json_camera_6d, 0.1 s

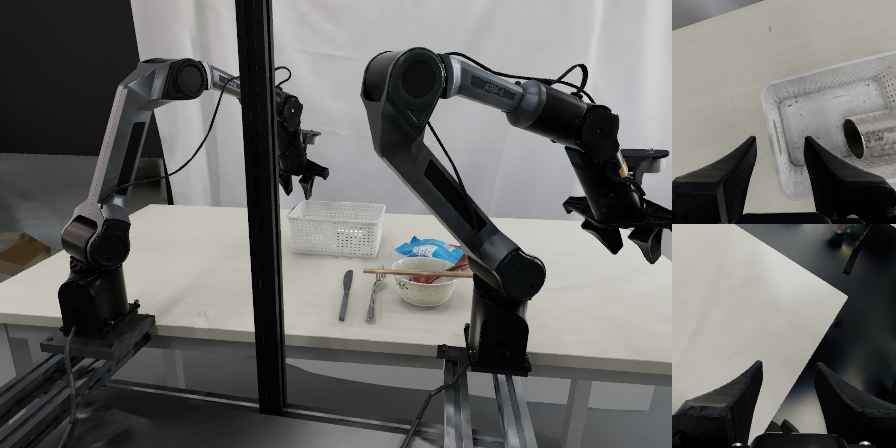R 433 35 698, 55 73 41, 42 19 -89, 48. L -87 -78 1125, 9 72 68, 90 23 -36, 43. Camera 413, 0 -95 -31
{"right": {"position": [0.433, 0.035, 0.698], "rotation": [0.722, -0.662, 0.203, 0.420, 0.185, -0.888], "gripper": 0.048}, "left": {"position": [-0.087, -0.078, 1.125], "rotation": [0.418, -0.652, 0.632, 0.904, 0.228, -0.362], "gripper": 0.043}}

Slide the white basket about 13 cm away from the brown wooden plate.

{"right": {"position": [0.433, 0.035, 0.698], "rotation": [0.722, -0.661, 0.205, 0.421, 0.185, -0.888], "gripper": 0.049}, "left": {"position": [-0.109, -0.069, 1.124], "rotation": [0.175, -0.587, 0.791, 0.973, -0.018, -0.229], "gripper": 0.044}}
